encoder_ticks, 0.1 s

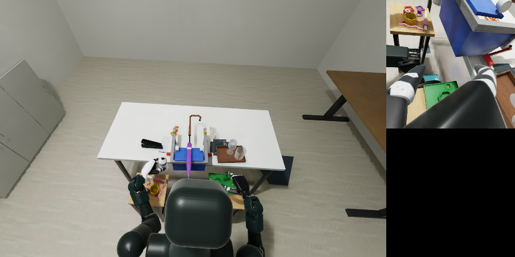R joints -7 -20 -11 -32 -38 12 38, 392 -171 139, 39 77 -51, 91 -24 35, 66, tips 11 55 190, 28 136 188, 7 87 132, -14 98 127, -34 112 121. L joints -25 0 35 -10 52 2 -56, 478 227 68, 45 -83 -34, 87 49 -5, 52, tips 9 91 189, -1 146 196, 15 94 146, 37 102 140, 57 114 132. Camera -41 1 1134, 62 4 -78, 10 -99 2
1968,1815,1928,1679,1619,2184,2481,66,11,55,190,28,136,188,7,87,132,-14,98,127,-34,112,121,1761,2049,2448,1932,2639,2066,1415,52,9,91,189,-1,146,196,15,94,146,37,102,140,57,114,132

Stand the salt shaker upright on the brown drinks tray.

1934,1838,1984,1696,1611,2212,2494,71,11,55,190,28,135,188,7,87,132,-14,98,127,-34,112,121,1813,2060,2410,1889,2594,2061,1389,36,8,90,189,-1,146,196,15,94,146,37,102,140,57,114,132
